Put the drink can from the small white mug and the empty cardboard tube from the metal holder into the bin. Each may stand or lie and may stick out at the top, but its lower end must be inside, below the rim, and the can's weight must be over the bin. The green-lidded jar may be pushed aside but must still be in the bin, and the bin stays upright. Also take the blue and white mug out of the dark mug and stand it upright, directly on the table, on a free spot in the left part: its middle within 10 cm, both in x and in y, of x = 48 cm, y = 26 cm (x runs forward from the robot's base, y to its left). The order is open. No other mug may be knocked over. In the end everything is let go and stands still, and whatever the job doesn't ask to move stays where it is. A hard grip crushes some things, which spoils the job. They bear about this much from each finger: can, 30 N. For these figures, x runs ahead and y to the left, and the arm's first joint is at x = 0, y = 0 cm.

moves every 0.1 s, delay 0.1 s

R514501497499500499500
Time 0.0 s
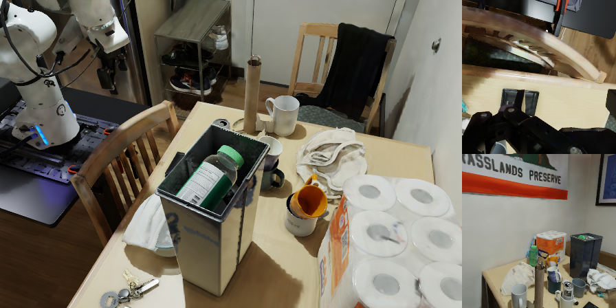C545 R425651473501598520509480598088e313559497

R529501493
R542502490498500499500
R551501489497500500500
R556501488497500500500
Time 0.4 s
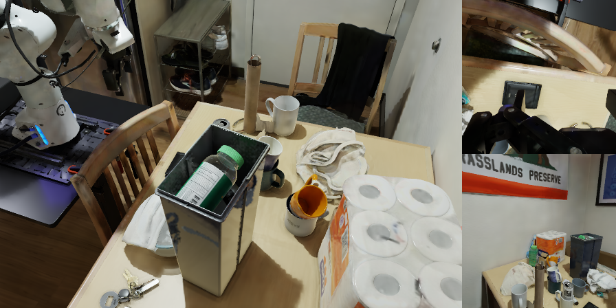C545 R431652471504598518508482598088e317557495

R558501489
R558501489498500500500
R558501489
R559501489498501500500
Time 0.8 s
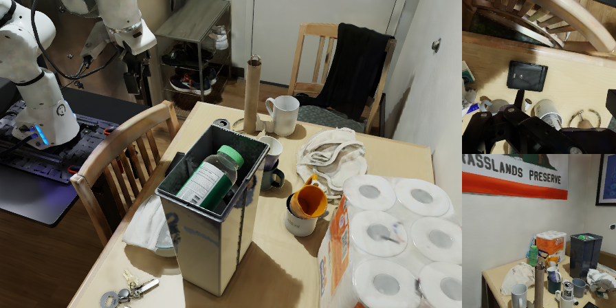C545 R446652467505599514507485599088e333551491

R559500490498501499500
R559500490
R559500490498501499500
R559501490
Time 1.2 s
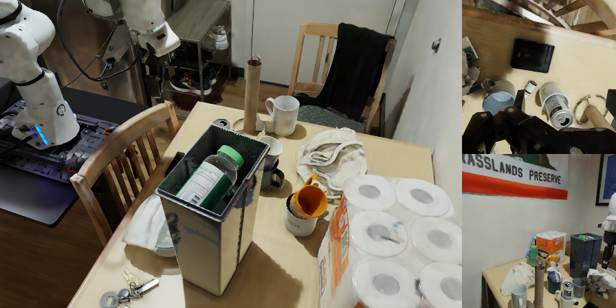C545 R459653464506599512507488599088e346548489

R559501490498501499500
R560501490
R560501490498502499500
R560501489498502498500
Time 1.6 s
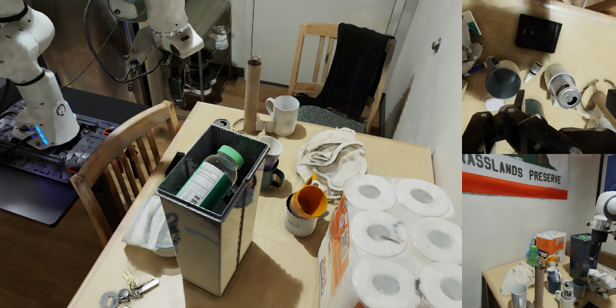C545 R473653461507599509506491599088e360548487

R560501489498502498500
R559501489498502498500
R560501490498502498500
R560501490
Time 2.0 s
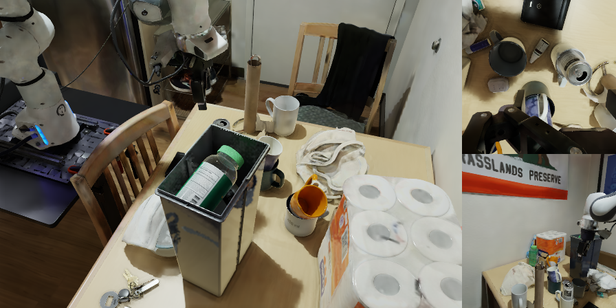C545 R488654458509599506506494600088e372550486

R560501490498501499500
R560502489498501499500
R560504489498502499500
R558508489498502499500
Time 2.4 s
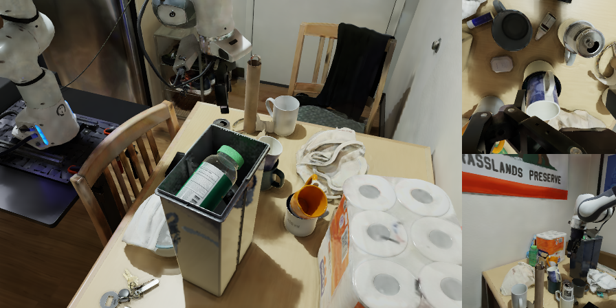C545 R503655455512599503505496600088e385554484

R557512490498502499500
R553519491
R551525491498501499500
R544529492
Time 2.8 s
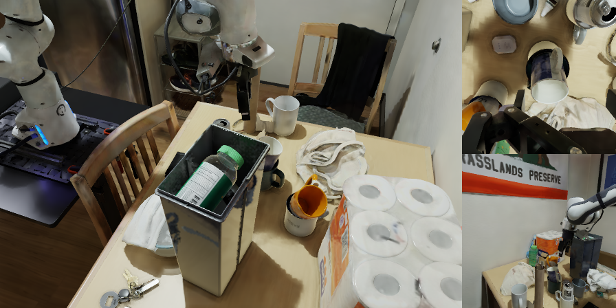C545 R516659452513599500505499600088e396560483

R537530494
R530527495
R523516497
R519512499
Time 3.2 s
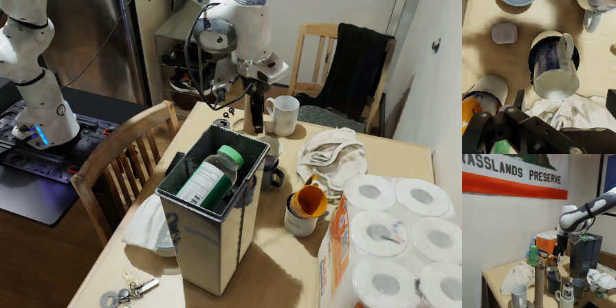C545 R524668450512599499505501600088e405567482

R515509500
R513509500501502498500
R512509500501502498500
R511509500501502498500
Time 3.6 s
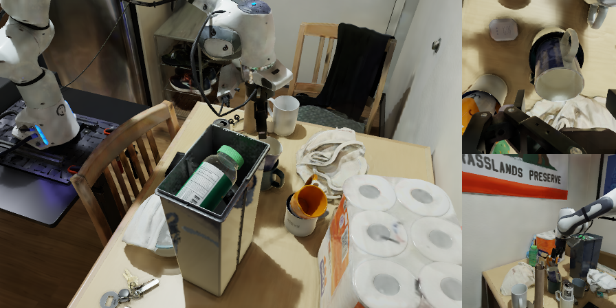C545 R526672450512599498505501600088e408570481

R511508501501502498500
R511507501501502499500
R511507501502502499500
R510504501502502499500
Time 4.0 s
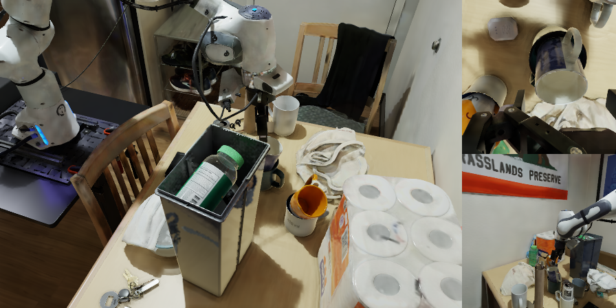C545 R527675450513599498505502600088e410571481

R510502501502502498500
R509500500501502498500
R508498500501502498500
R508498501
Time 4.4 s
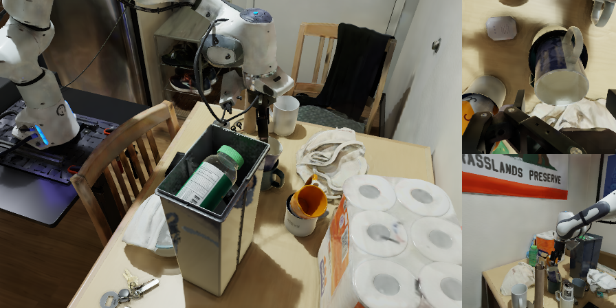C545 R528677450513599498505501600088e411572481

R507498501
R507498501
R505499500
R503500499
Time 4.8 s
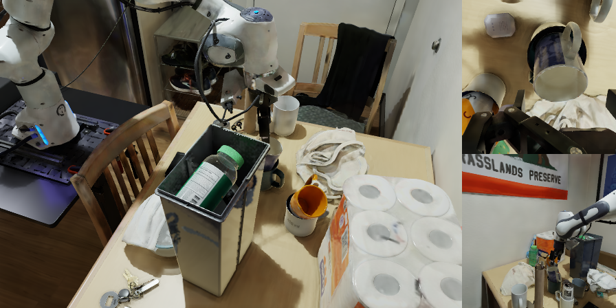C545 R529676450514599498506501600088e411572481

hold
hold
hold
hold
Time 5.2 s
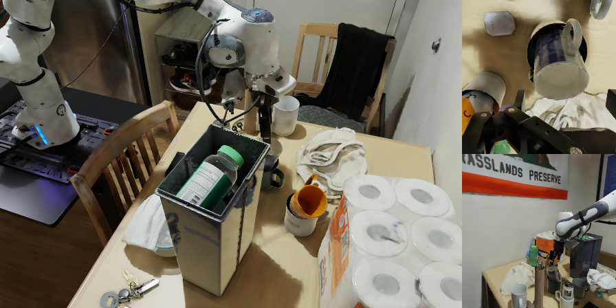C545 R530676450514599499507500600088e412573481

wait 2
R499513501
R499526501501500500500
R500535501
R500538500
R500534500
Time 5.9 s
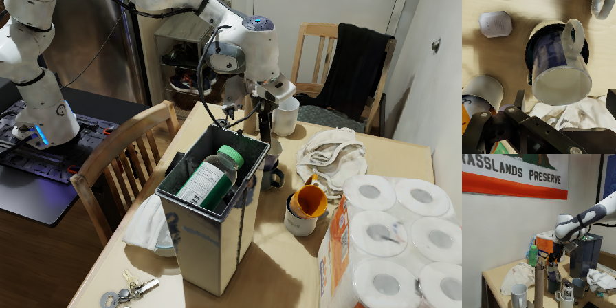C545 R530682450514599500508499600088e413575480

R499522500
R500515500
R500511500
R500510500
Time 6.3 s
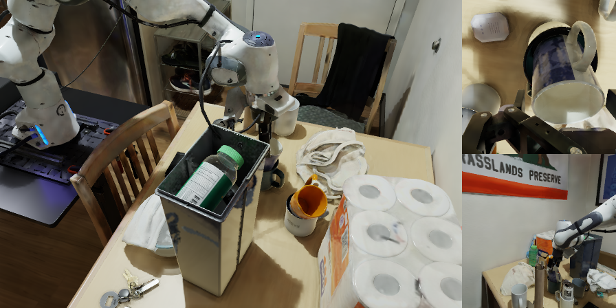C545 R531690450514599500508499600088e416578480

R501511500
R501511500
R501511500
R501511500
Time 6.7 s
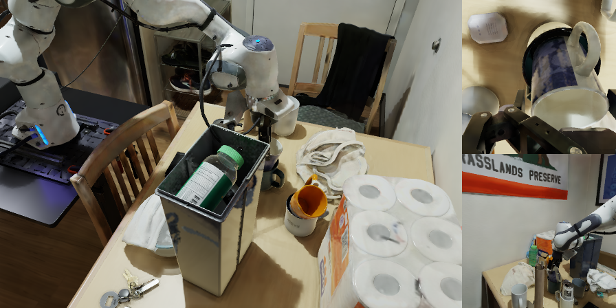C545 R531693450514599500508499600088e417579480

R502509499
R502506499
R502503499
hold
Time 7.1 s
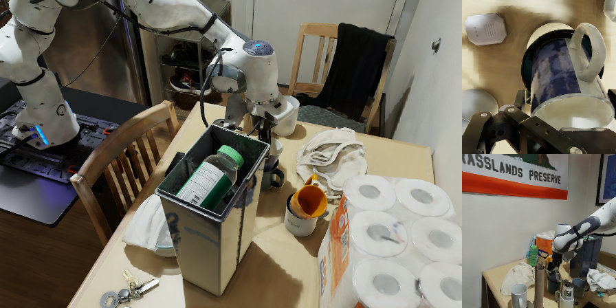C545 R531696450514599500508499600088e418581479

hold
hold
hold
hold
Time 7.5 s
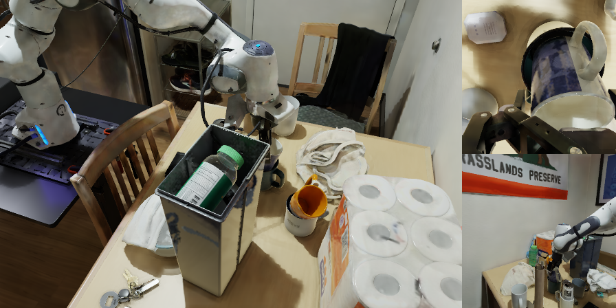C545 R531696450514599500508499600088e418581479

hold
hold
hold
hold
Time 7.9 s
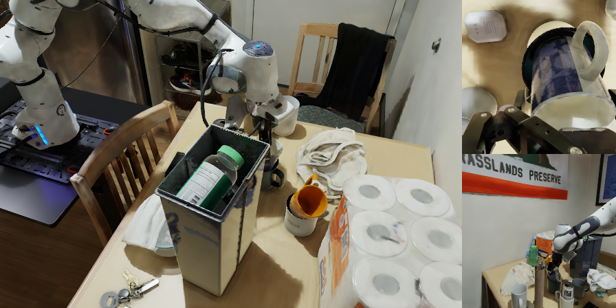C545 R531696450514599500507499600088e418581479

R499499500500500499460
R499499500500500499460
R499500500500500500460
R498500500500500500460
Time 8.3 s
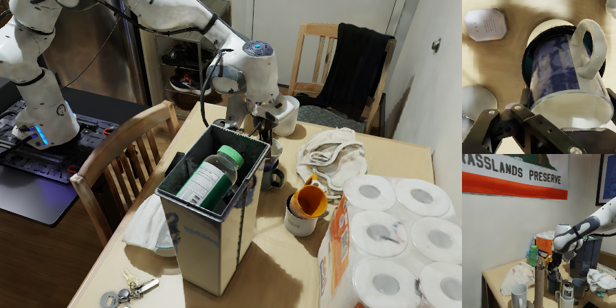C545 R532696450515599500507499600079e418581479

R498500500500500500460
R498500500500500500460
R498500500
R498500500
R498500500
R498500500
R499492500
R500483500
R503460500
R507437499
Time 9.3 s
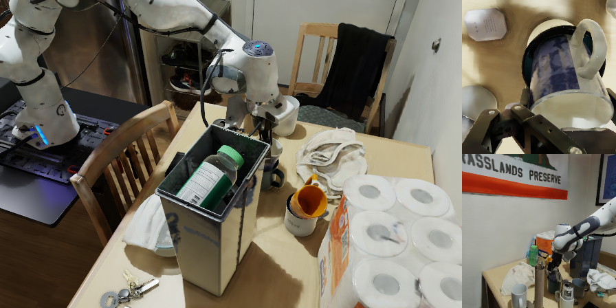C545 R532695450515599500507499600079e418580479

R507417501
R504430501
R502428502
R490443511499498499490
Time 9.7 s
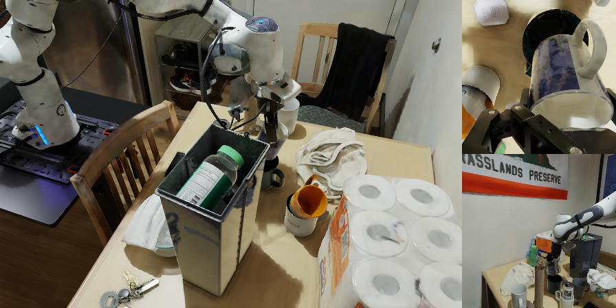C545 R535678450517599501506498600079e414576480

R482451519498496497490
R471465528498495495490
R462476535498493494490
R456485538498493493490
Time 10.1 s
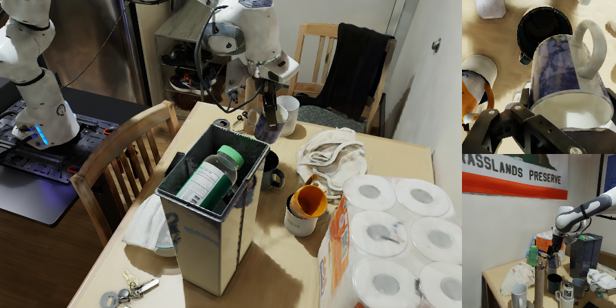C545 R533667455521598502502497600079e408569481

R453488539499493493490
R452489538499493492490
R452488538499493491490
R454487538500493491490
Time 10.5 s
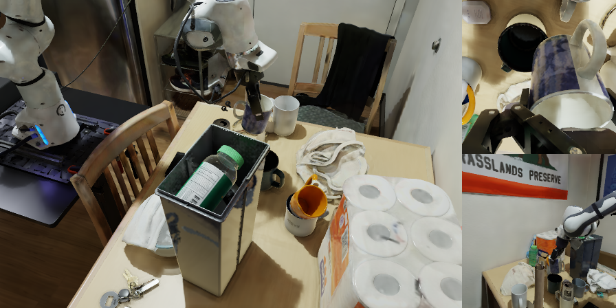C545 R523667465528596503495499600079e397561485

R454486539500493491490
R457486540500494492490
R459486541500494492490
R462486542500495493490
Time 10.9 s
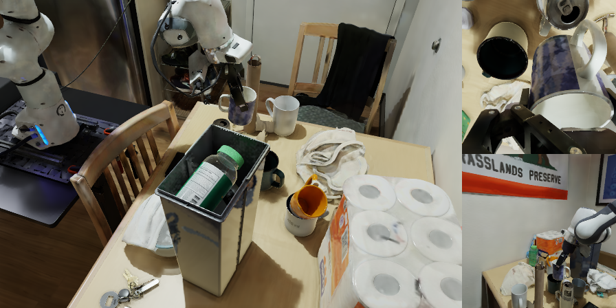C545 R512667475535594505488499599079e386555487

R464487543500496494490
R467487543500497495490
R469487544501498495490
R472487545501500496490
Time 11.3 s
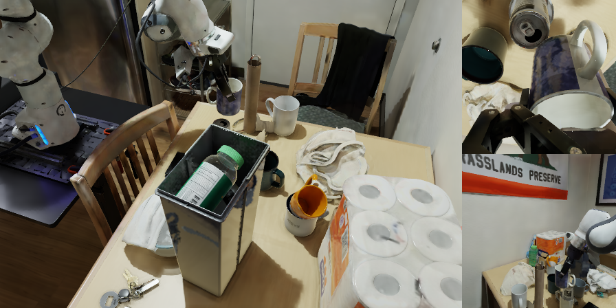C545 R502667487539592506482501598079e377551490

R475487546501501497490
R477488547501502498490
R478489546
R480496543500502498490
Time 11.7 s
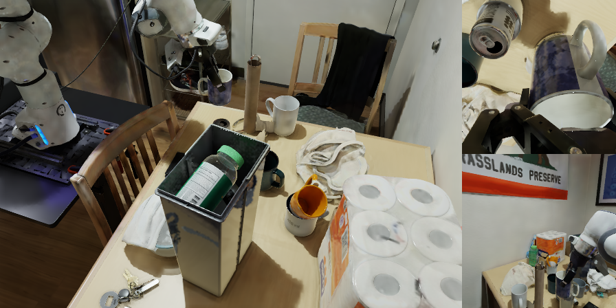C545 R495668501540591508481500598079e372550493

R481503540500502498490
R485515532500502498490
R489524525500502498490
R495532516500502498490
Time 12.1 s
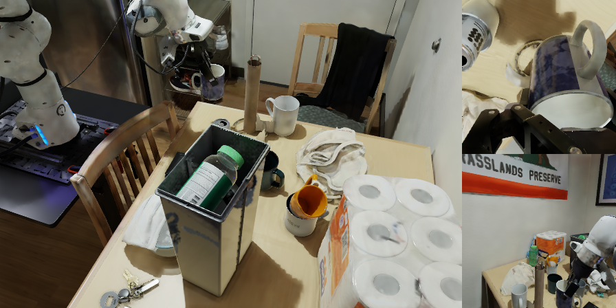C545 R488673512540591508480501598079e371550494

R501539510
R505543507
R508545504502503499490
R509545503502503499490
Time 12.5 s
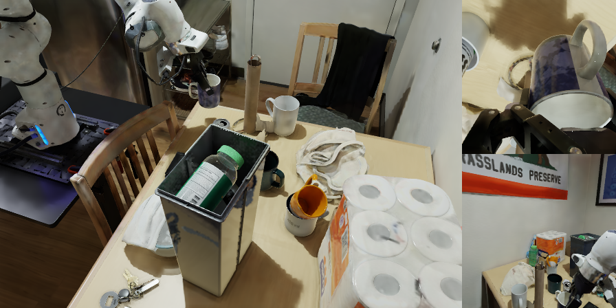C545 R486684514541591507480501598079e378552495

R510545504
R510531506
R511527507
R514523507
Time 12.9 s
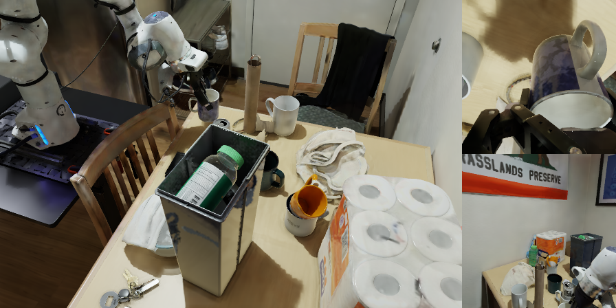C545 R485697513541591507482500598079e390557495

R514521506
R514515505
R514514505
R514511505
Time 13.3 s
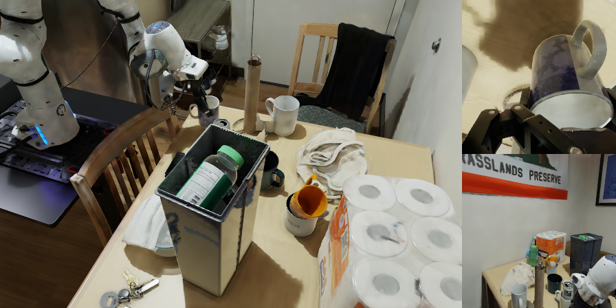C545 R485705514541591507481500598079e397561497

R513510505
R513509505
R512508505
R513507505
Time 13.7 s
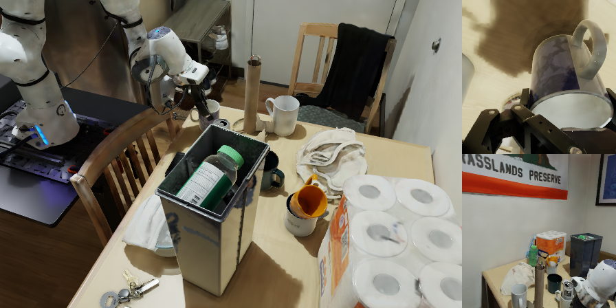C545 R485709514541591508481500598079e401563498

R513506505
R512506505
R512503505
R511501505
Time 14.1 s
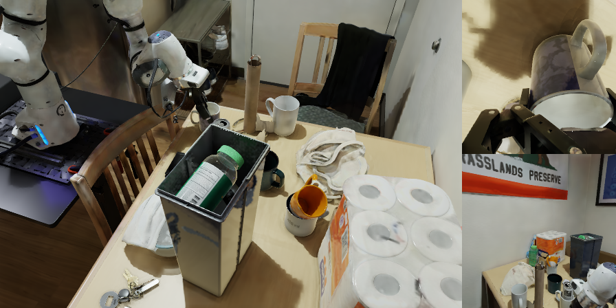C545 R486711514541591508481500598079e403565499

R510501505
R510501505
R509501504
R506501503
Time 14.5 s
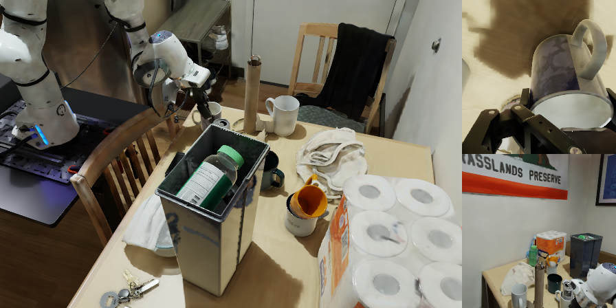C545 R487711514542590508482500598079e404565500

R502501501
hold
R498501499
R497501499
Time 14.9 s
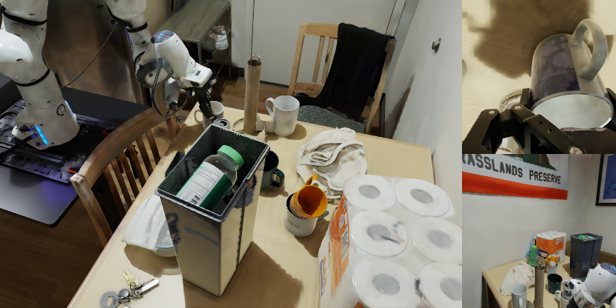C545 R489711515543590508483500599079e404566501

R498501499
R498501499
R498501499
R498501499
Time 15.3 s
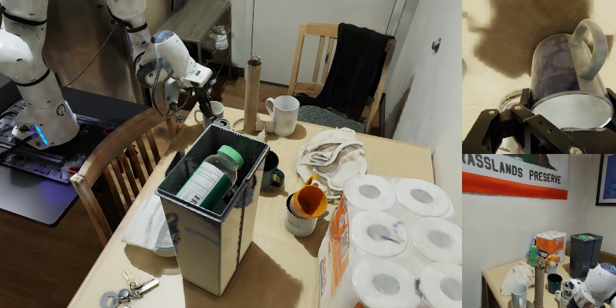C545 R489711515543590508483500598079e404566500

R498501499
R498501499
R498501499499500501514
R497501499500500501510
R497501499500500501510
R499500500500500500505
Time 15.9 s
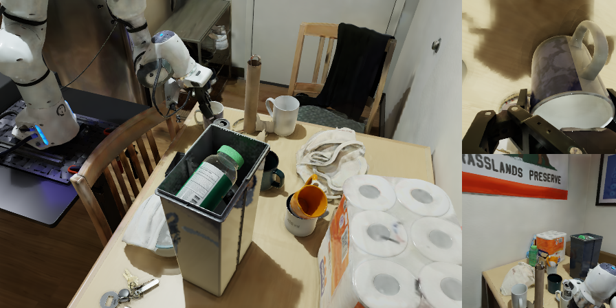C545 R488712515541591507483500598085e404566500

R501498500
R501497501
R501497501
R501497501
R501498500
R501498501
R501498500
R497490500
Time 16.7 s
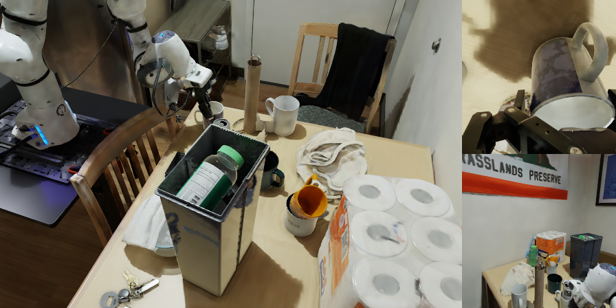C545 R488712515541591507483500598088e404566500

R493483499
R490460498
R487439498
R484423492500501502500
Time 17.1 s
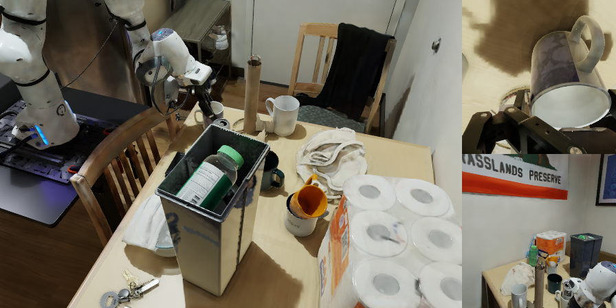C545 R489707515543590508483500599088e400563499

R481414486499502503500
R481434484498502502500
R482444473497504503500
R482454468498507504500
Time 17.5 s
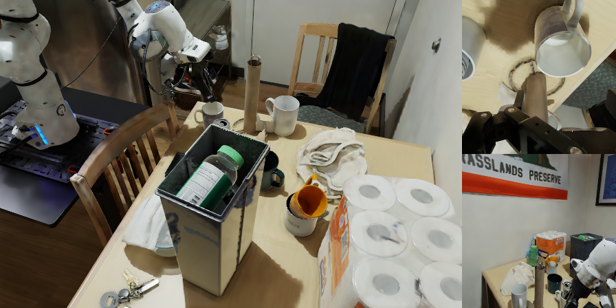C545 R488686513543590507486499599088e383553494

R486463463499509505500
R490466460499510504500
R492473457500511504500
R494479454500512505500
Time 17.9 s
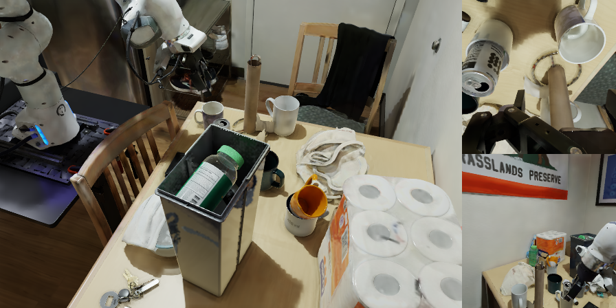C545 R486674500541591501497500600088e369549493

R496483454501514505500
R499484455501515505500
R500488470501511504500
R502492472500509504500
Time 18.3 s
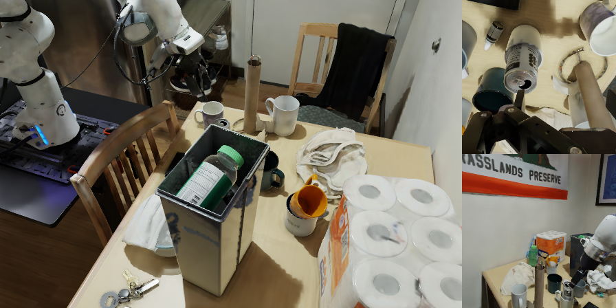C545 R486670488538592497509500600088e366549492

R503495474500508504500
R504496473500509504500
R504497480500507503500
R505504486500505503500
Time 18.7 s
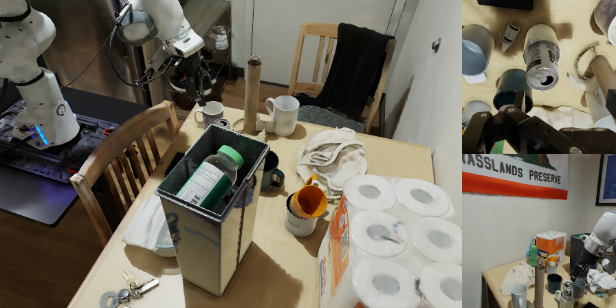C545 R486669480536593494517500598088e365549491

R506509491500503503500
R507513493500502503500
R508514493500502503500
R510513493
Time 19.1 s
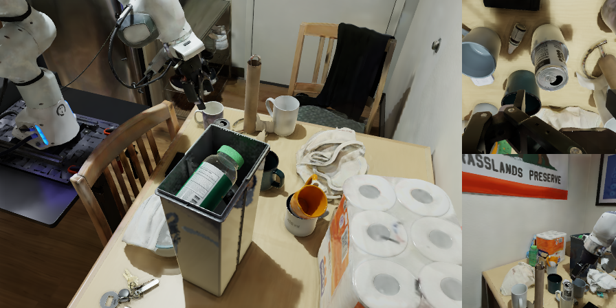C545 R487670477535593493521500598088e367549491

R510512494
R511511494
R511510494
R510508496
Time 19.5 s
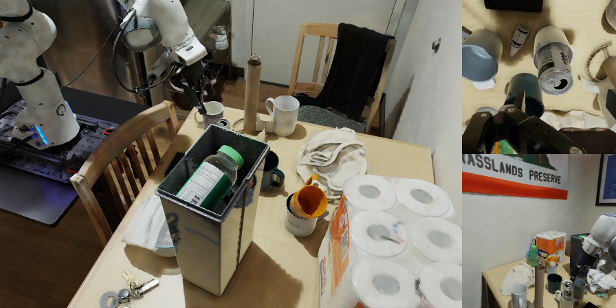C545 R487673476533594492522500598088e370549490

R509506497
R507504498
R507502498
R506502498
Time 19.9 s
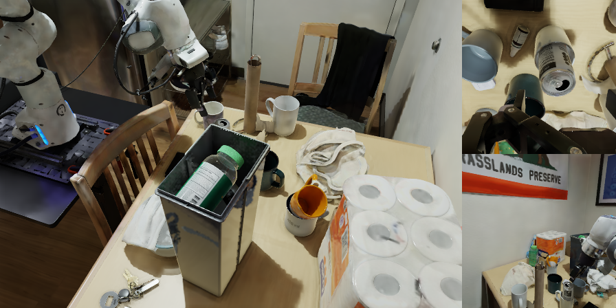C545 R488674475533594493522500598088e372550489

R506502498
R504502499
R502502500
hold
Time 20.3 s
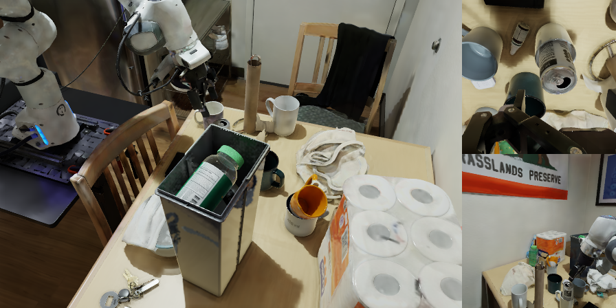C545 R490675475533594492522500598088e373550489

hold
hold
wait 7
R503513499
R506528498
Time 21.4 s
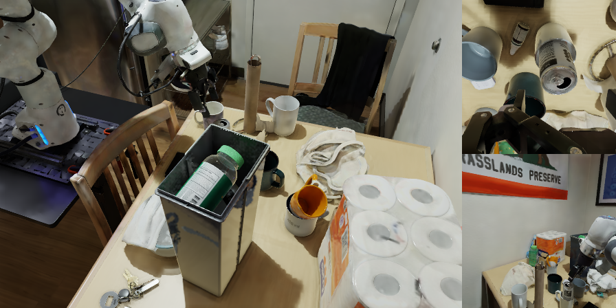C545 R490675475533594492522500598088e374550489

R506527498
R508535497
R510534496
R512533496
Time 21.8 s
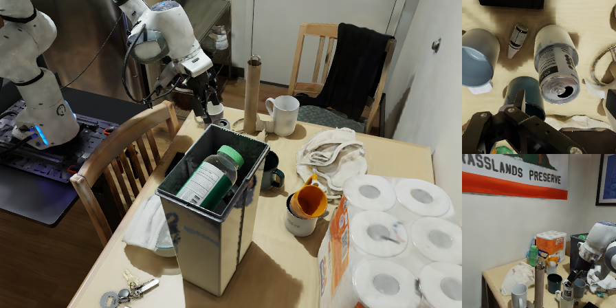C545 R491681475533594492522500598088e379552487

R511524496
R511522497
R511518498
R510517498
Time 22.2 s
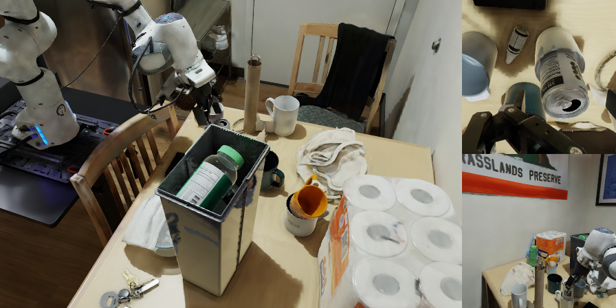C545 R493688474533594492522500598088e386555485

R509516499
R509515499
R508514500
R508513500
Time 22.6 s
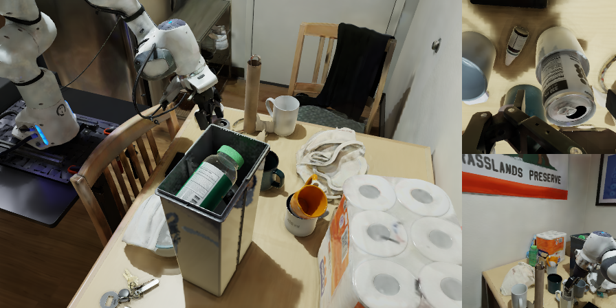C545 R494692473533594492522500598088e389556485

R508513500
R507511500
R506508500
R505506500
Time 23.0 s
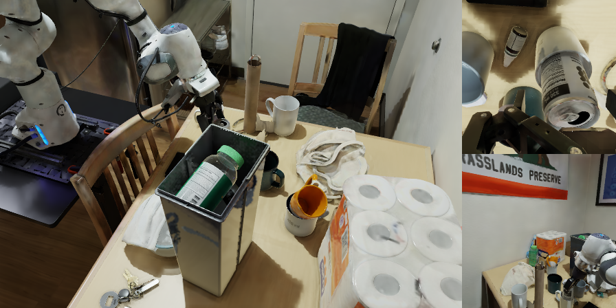C545 R495695473533594493522500598088e392558484

R504504500
R504503500
R503503501
R502502501
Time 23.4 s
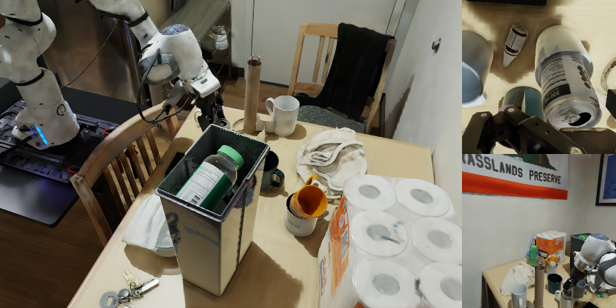C545 R496695473533594492522500598088e393558484

hold
hold
hold
hold
